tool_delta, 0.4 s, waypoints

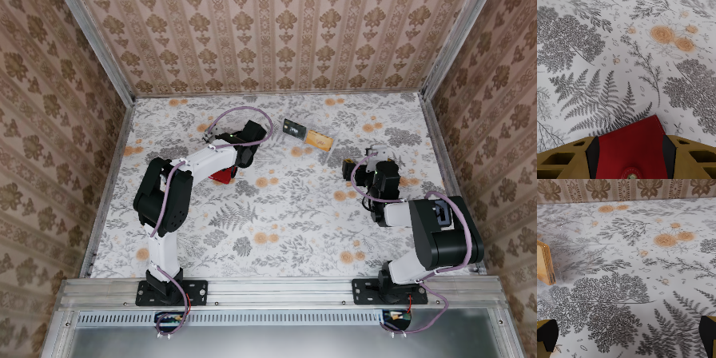R 277 872 545, -5 39 92, 100 4 4, 94. L -189 857 582, -52 65 55, 69 -6 72, 42. Camera 954, -3 87 49, 100 3 0

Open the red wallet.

L466516485530493484500
